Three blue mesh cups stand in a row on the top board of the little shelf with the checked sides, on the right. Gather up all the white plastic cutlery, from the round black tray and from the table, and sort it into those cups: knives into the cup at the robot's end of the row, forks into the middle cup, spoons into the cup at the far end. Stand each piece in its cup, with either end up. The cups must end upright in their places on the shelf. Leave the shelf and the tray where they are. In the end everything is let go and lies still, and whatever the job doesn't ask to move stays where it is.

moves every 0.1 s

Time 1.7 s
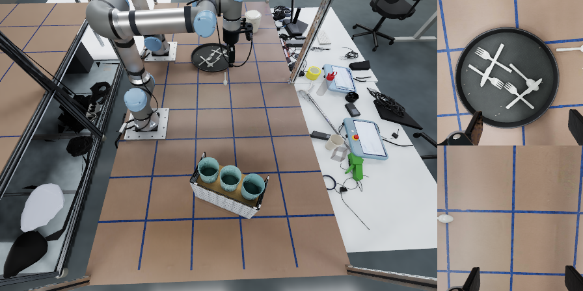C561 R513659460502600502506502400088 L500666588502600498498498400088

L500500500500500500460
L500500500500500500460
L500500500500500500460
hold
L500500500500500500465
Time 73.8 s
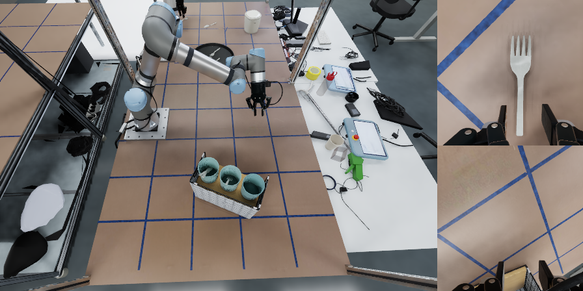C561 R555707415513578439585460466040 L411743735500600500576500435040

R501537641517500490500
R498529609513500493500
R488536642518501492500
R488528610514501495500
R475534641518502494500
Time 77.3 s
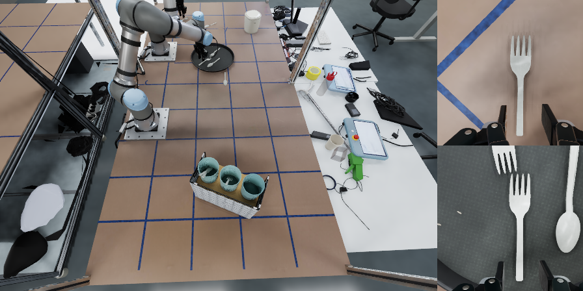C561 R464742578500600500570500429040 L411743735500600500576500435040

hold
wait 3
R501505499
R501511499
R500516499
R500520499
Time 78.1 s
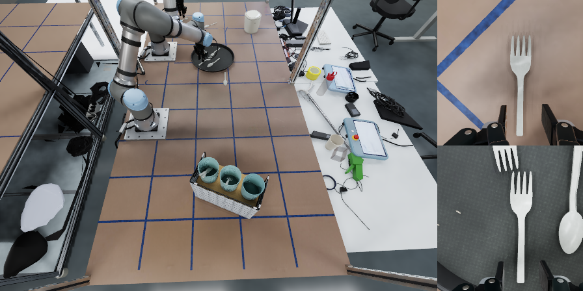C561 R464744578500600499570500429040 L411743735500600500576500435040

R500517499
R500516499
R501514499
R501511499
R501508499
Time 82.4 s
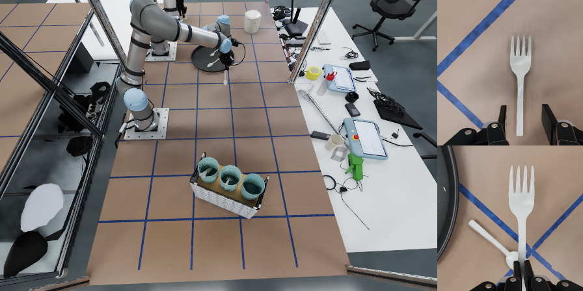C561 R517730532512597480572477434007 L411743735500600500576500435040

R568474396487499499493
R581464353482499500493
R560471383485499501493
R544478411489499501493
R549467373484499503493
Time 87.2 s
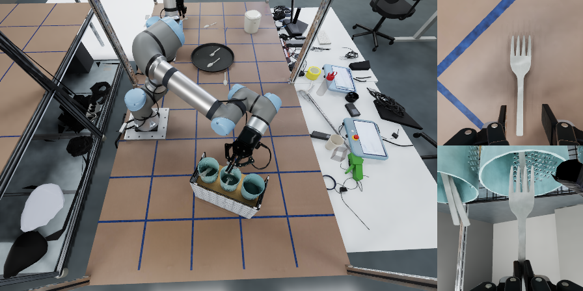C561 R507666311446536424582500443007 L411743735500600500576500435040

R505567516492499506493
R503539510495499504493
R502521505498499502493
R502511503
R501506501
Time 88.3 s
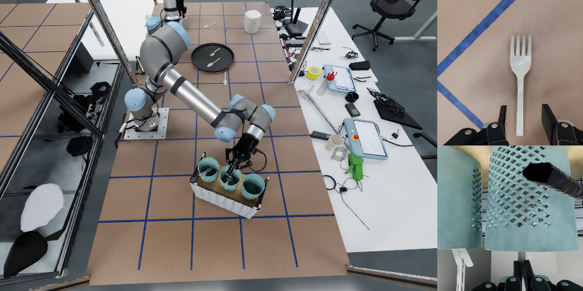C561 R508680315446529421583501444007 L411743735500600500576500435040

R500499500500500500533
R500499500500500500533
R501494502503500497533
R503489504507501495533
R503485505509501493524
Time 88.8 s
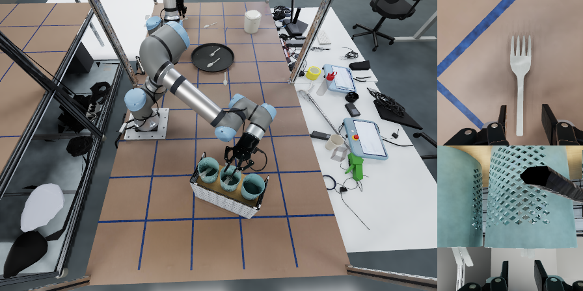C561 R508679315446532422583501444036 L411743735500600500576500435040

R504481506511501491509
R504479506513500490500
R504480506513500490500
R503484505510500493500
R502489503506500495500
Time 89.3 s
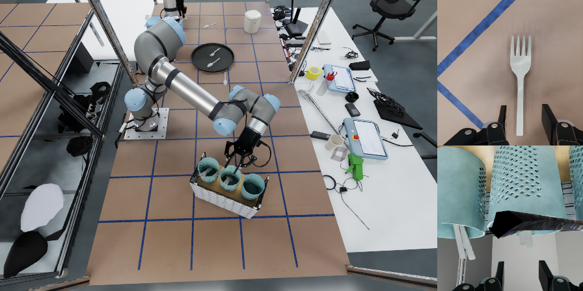C561 R509674317449546427582501443040 L411743735500600500576500435040

R501493502503500497500
R500496500
R499498500
hold
hold
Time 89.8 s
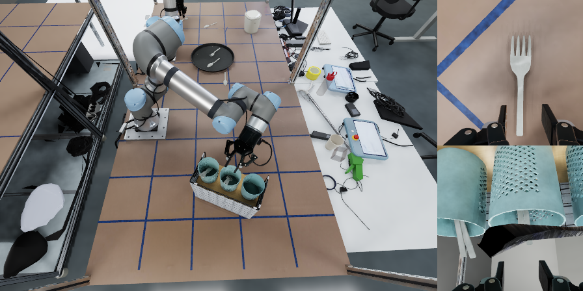C561 R510673317450549428582500443040 L411743735500600500576500435040

hold
hold
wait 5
L514492495500508500500
L545475482500526501500
L574457466500544501500
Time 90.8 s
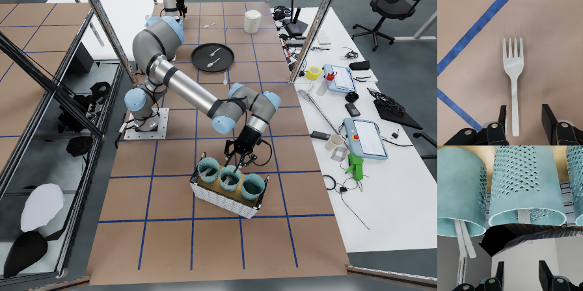C561 R509673317450548428582500443040 L415741733500600500571500430040

L581452461500548501500
L565460467500539500500
L543473476500526500500
L523484486500514500500
L511492493500507500500
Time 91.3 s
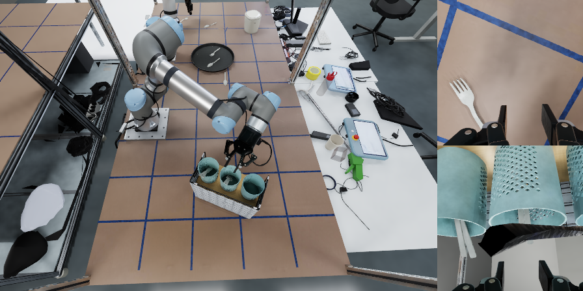C561 R509673317450548428582500443040 L432731725500600500542500409040

L505496497500503500500
L503498499
hold
hold
hold
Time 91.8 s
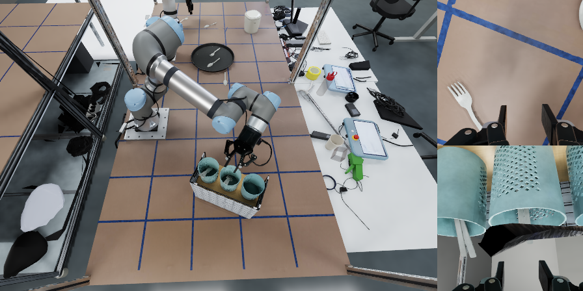C561 R509673317450548428582500443040 L434730724500600500540500408040

hold
L501500499500501500500
L508501495500506500500
L518502488500513500500
L531504479500522500500
L544506468500531500500
L556508457500539500500
L566509445500547500500
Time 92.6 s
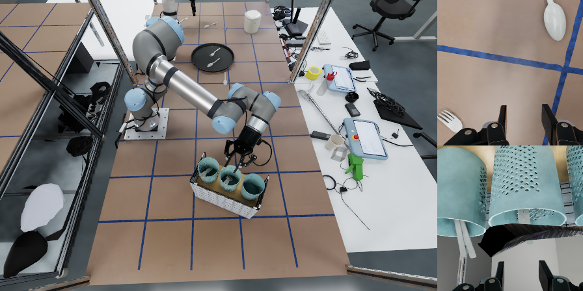C561 R509673317450549428582500443040 L444731718500600500517500401040

L573510434500554500500
L577511423500561500500
L578511412500566500500
L577512402500571500500
L573512394500574500500
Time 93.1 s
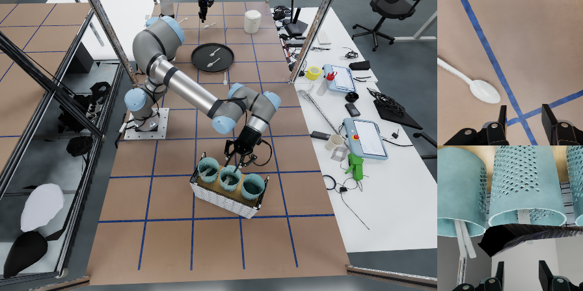C561 R509673317450549428582500443040 L467734695500600500455500411040

L554510416500557500500
L549510411500558500500
L544510406500559500500
L542510396500565500500
L539511387500569500500
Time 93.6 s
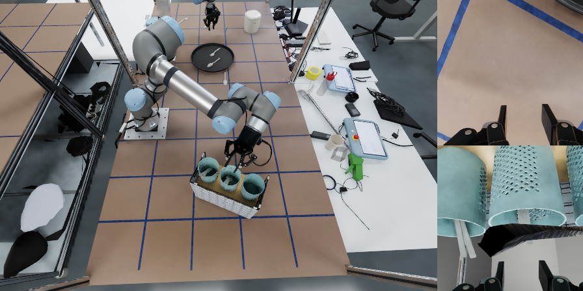C561 R509673317450549428582500443040 L484737667500600500410500456040

L532511384500570500500
L525510386500568500500
L517510392500564500500
L511509400500559500500
L505508411500552500500
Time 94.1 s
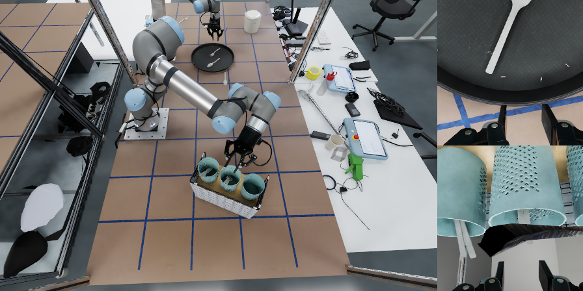C561 R509673317450549428582500443040 L492740634500600500403500524040

L501507424500545500500
L499505439500536501500
L498504456500526501500
L498503472500516500500
L498502484500509500500
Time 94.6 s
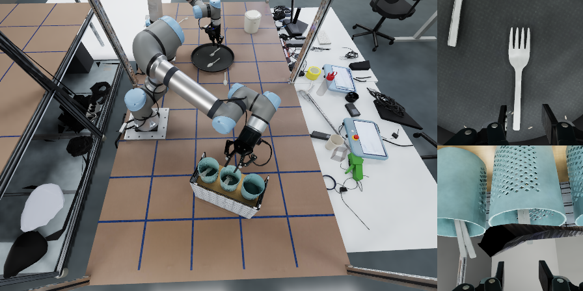C561 R509673317450549428582500443040 L493741617500600500417500556040

L498502492500505500500
L499502496
L499501498
hold
hold
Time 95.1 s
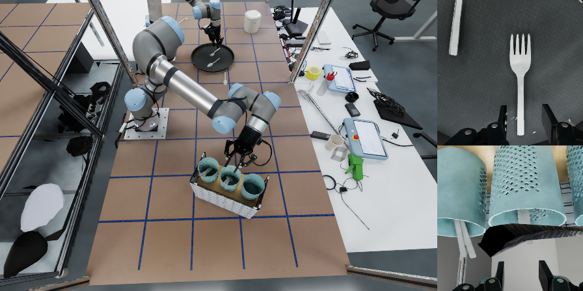C561 R509673317450549428582500443040 L493741616500600500419500558040

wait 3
L500506500
L501512500
L501518499
L502521499
L502522498
L501517499
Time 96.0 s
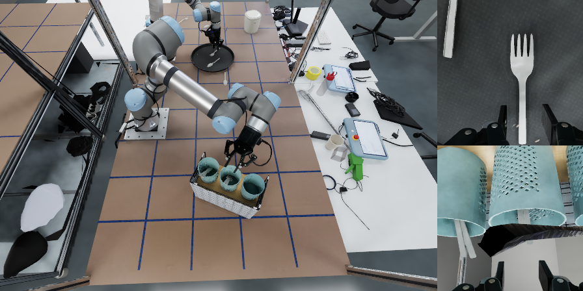C561 R509673317450549428582500443040 L493746615500600500419500558040

L501515499
L500513499
L500510500
L500508500
L500505500500500500460
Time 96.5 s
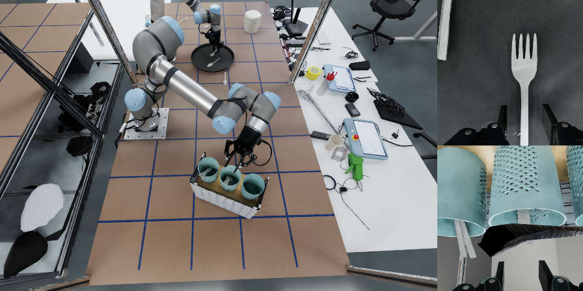C561 R509673317450549428582500443040 L493750615500600500419500558040

L500503500500500500460
L500502500500500500460
hold
L500501500500500501473
L500500500500500501488
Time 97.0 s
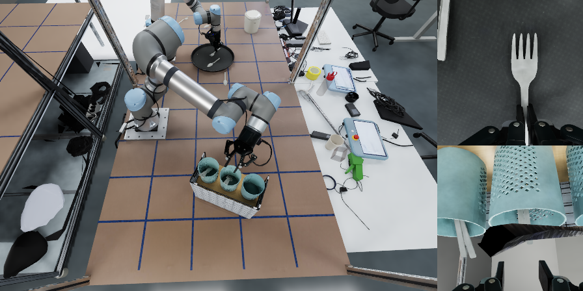C561 R509673317450549428582500443040 L493750615500600500419500558007

L500494500500500501493
L500488500500500500493
L500482500500500500493
L501477500
L501474500
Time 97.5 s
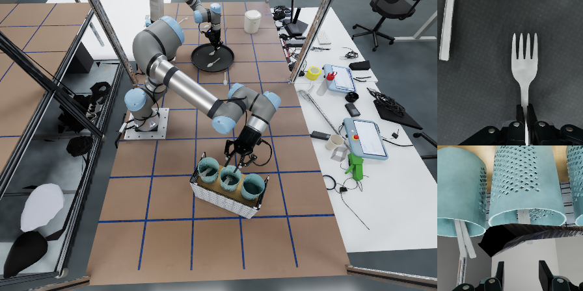C561 R509673317450549428582500443040 L493747615499600500419500559007

L501476500
L501481501
L501487501
L501492501
L501495501
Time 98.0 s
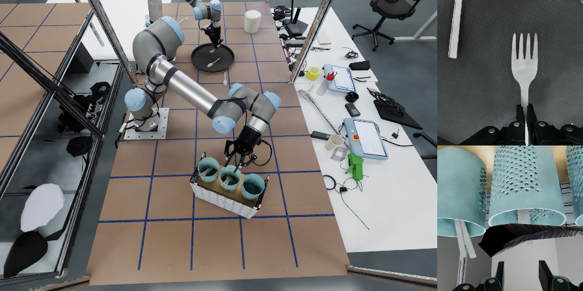C561 R509673317450549428582500443040 L493743615499600500419500559007

L501496501
L501497501
hold
hold
hold
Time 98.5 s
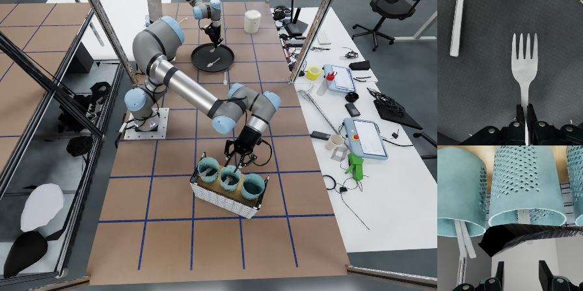C561 R509673317450549428582500443040 L493741615500600500419500559007

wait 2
L502500496500501499493
L509497487499507497493
L518491472498515493493
L528484452497525489493
L537475432496535484493
L542465411496545479493
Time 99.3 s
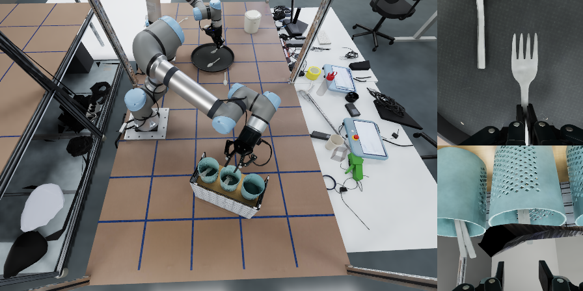C561 R509673317450549428582500443040 L499738606508600497431508572007

L543456391495553474493
L533463410496543479493
L529456397496548476493
L522449384497552473493
L515458405498542478493
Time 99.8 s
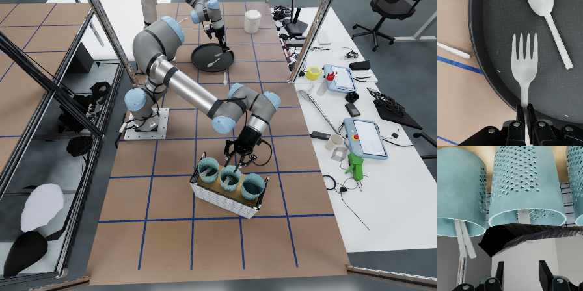C561 R509673317450549428582500443040 L511726576528595484478522595007

L509449389498548474493
L500442378498552471493
L497452401498542477493
L488444390498547473493
L478440386498548471493
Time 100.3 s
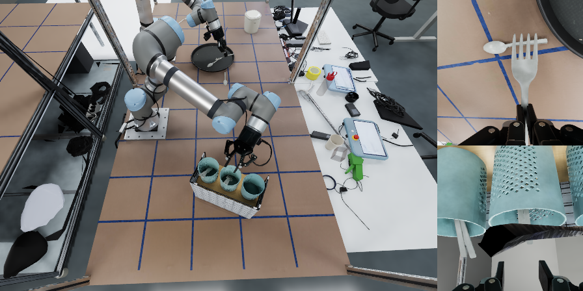C561 R509673317450549428582500443040 L512711544540585466531523592007

L479452409499539477493
L471448405498540475493
L466448408498539474493
L462448411498538474493
L462452421498534476493
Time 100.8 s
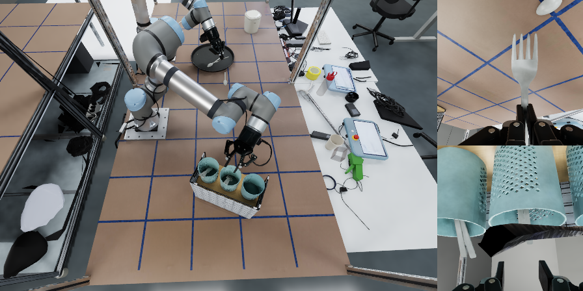C561 R509673317450549428582500443040 L504695515543573447571510570007

L468462439498526481493
L477475460499517488493
L486485477499510493493
L492492488500505496493
L496496494500503498493
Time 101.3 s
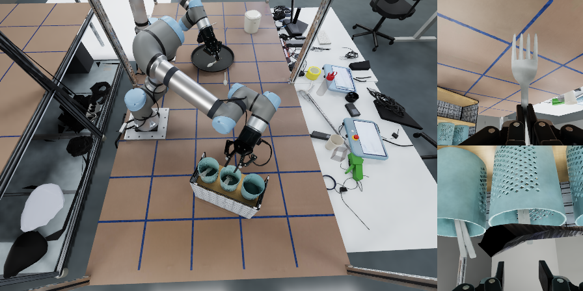C561 R509673317450549428582500443040 L498688503541567439583501556007

L498498497
L499499498
hold
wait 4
R504501507502499500500
R515505526505495499500
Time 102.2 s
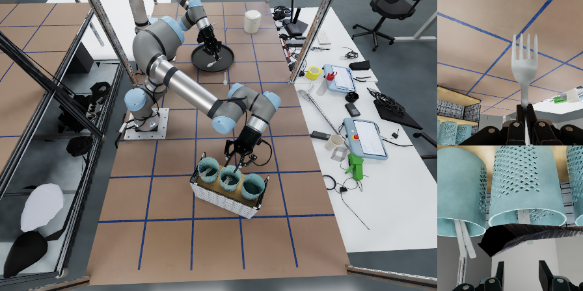C561 R510673318451549428583500443040 L498687502541567438583500555007

R529511558511490497500
R545516597518483495500
R556522640526476493500
R546518621522479495500
R547520652527474494500
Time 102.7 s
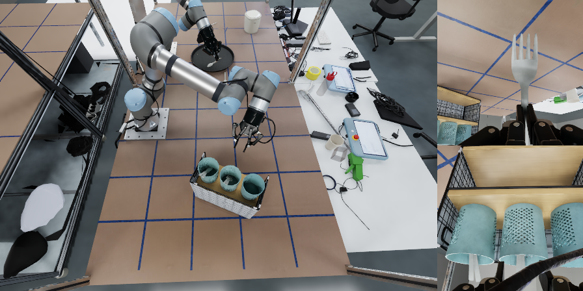C561 R522678346465564431591505459040 L498687502541567438583500555007

R532515616520481496500
R531517652526475496500
R521512619520480497500
R517513660527473498500
R510509625521479498500
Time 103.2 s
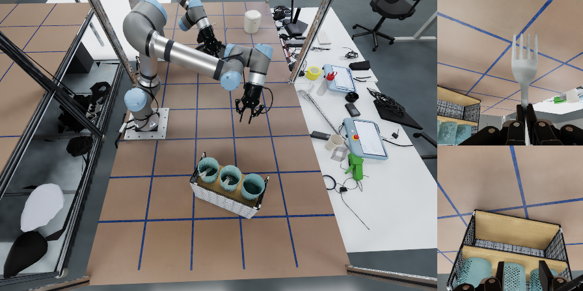C561 R530682386483580443598509483040 L498687502541567438583500555007

R501509666527472499500
R497506629521478499500
R484505665527471500500
R484503627521477500500
R469501658526471501500
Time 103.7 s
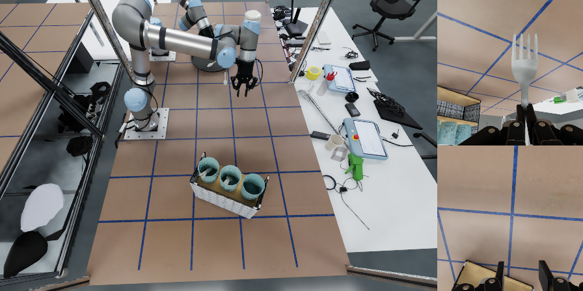C561 R528684430496592462599509511040 L498687502541567438583500555007

R473500620520478501500
R457497644524473502500
R464497608518480502500
R451494624521476502500
R442491626521475503500
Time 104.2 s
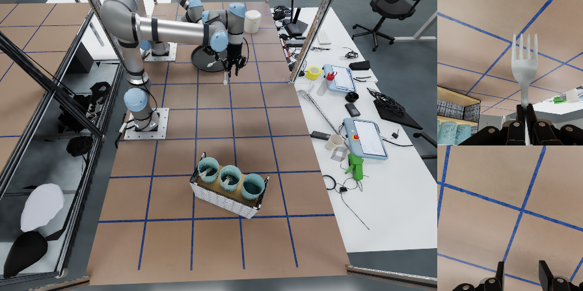C561 R517684468501598483593506537040 L498687502541567438583500555007

R452492600517480502500
R451491591516481502500
R460493568512486502500
R471495547509490502500
R481497529505494501500
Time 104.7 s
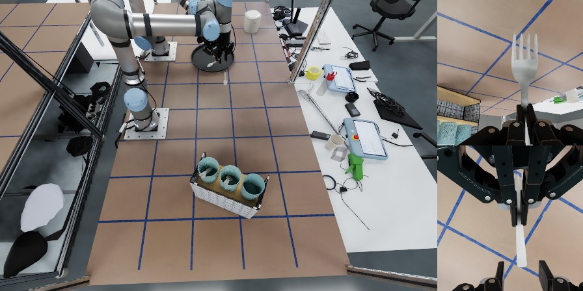C561 R504681493500600498585501553040 L498687502541567438583500555007

R489498516503497501500
R495499508
R497500504
R499500502
hold
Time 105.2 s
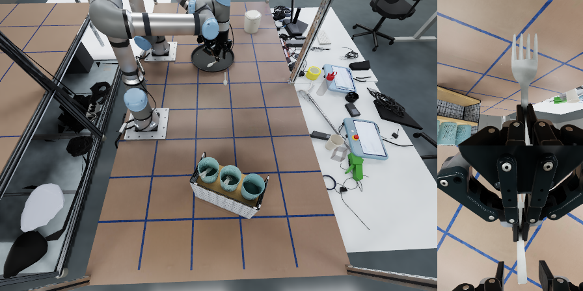C561 R502681496500600500584500555040 L498687502541567438583500555007

hold
hold
hold
R500500499500500500460
R500500499500500500460
R500500499500500500460
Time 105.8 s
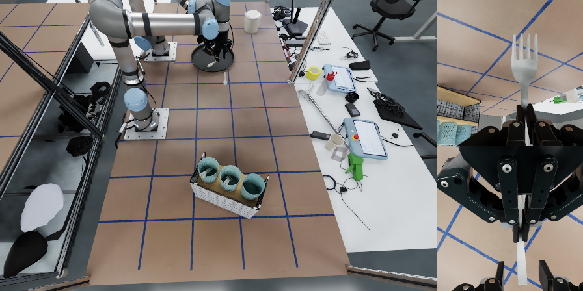C561 R502681496500600500583500555034 L498687502541567438583500555007

hold
R500500499500500500472
R500500499500500500486
R500500499500500500491
R500500499500500500491
R500500500500500500491
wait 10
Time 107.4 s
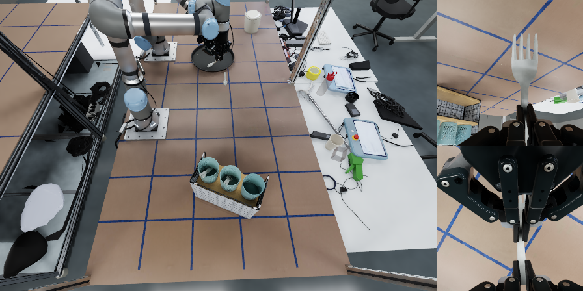C561 R501681496500600500583500555009 L498687502541567438583500555007

L500500500500500500533
L500500500500500500533
L500500500500500500533
L500500500500500500533
L500500500500500500523
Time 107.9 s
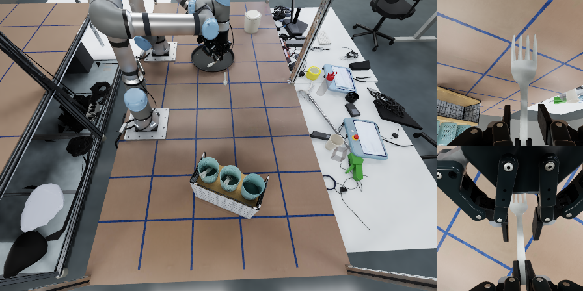C561 R502681496500600500583500555009 L498687502541567438583500555036

L500500500500500500508
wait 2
R505499495500501500491
R517496480499504499491
R535491455497510499491
R555485423496516498491
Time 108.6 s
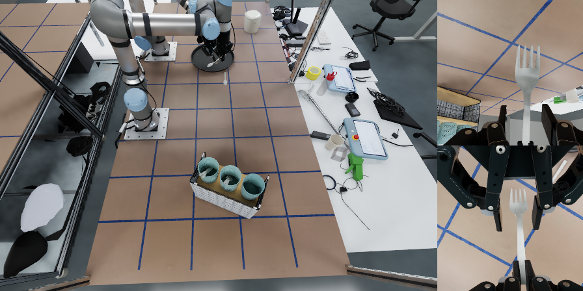C561 R505680492500600500585500552009 L498687502541567438583500555040

R572479387494523498491
R560482402495520498491
R565478374494525498491
R546484403495519499491
R550479368494524499491
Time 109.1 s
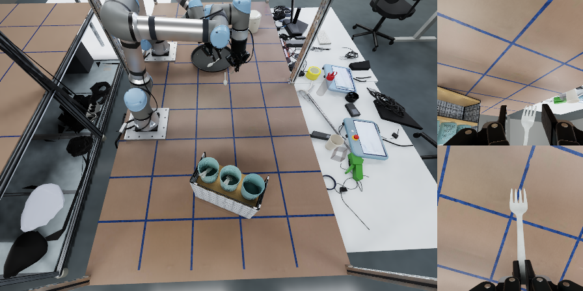C561 R525674462502600494595500533009 L498687502541567438583500555040

R536484396495519499491
R537478356494525499491
R525483387495520499491
R522477346493526499491
R513483379495520500491
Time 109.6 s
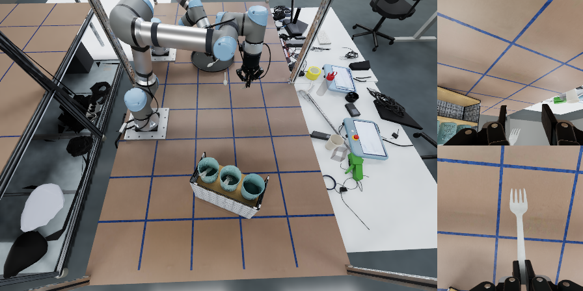C561 R536668424501599488599500510009 L498687502541567438583500555040

R504477339493527500491
R499483375495521501491
R486477339493526501491
R485483376495520501491
R469478345493526501491
